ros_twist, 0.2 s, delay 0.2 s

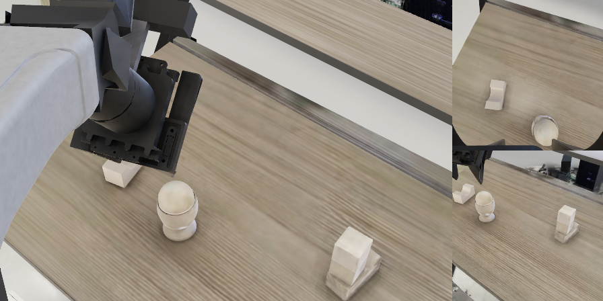R 239 164 119, 52 21 -83, 39 -92 0, 60. Camera -12 -177 593, 50 45 -74, 66 -75 0

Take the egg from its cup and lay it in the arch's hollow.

twist: {linear: {x: 0.048, y: -0.033, z: 0.027}, angular: {x: -0.22, y: 0.35, z: 0.04}}
gripper: {position: 0.060}
